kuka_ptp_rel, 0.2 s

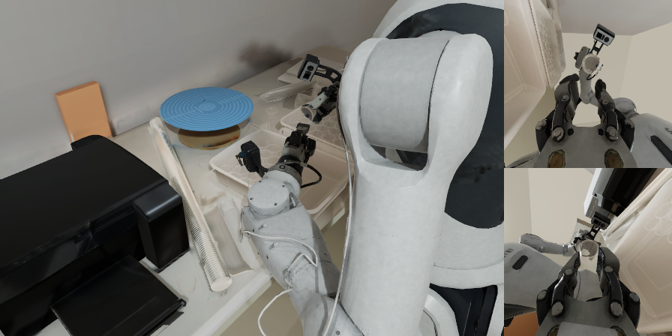R joints -89 -46 82 -105 27 -23 66, 319 -117 228, 12 99 -5, 42 -10 -90, 30. L joints 94 -67 -60 -106 -22 -12 -40, 287 -43 209, 31 -94 13, 3 15 99, 27. Camera -93 616 664, 51 -62 -59, -78 -63 0

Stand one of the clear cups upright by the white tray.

R: PTP_REL {A1 -0.42, A2 0.00, A3 0.08, A4 -0.20, A5 0.70, A6 -0.32, A7 0.35}
R: GRIP(23.2)
L: GRIP(25.7)
